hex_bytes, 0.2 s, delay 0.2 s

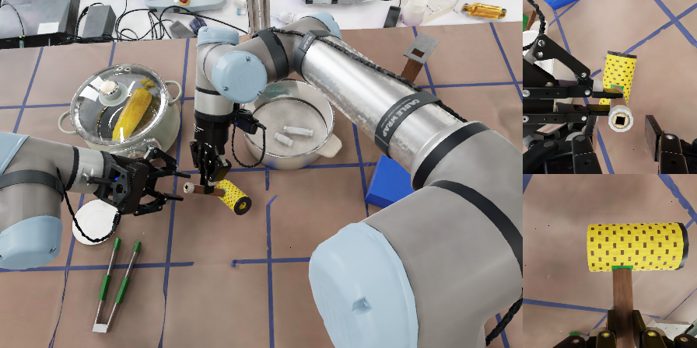R -152 681 281, -18 76 -62, 62 -40 -67, 17. L -198 642 266, 63 76 15, -34 44 -83, 45. Camera 800, -4 91 41, 100 5 0

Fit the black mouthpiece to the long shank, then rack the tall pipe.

87488774C68A6F896BFED5648487358146EC59D7E4
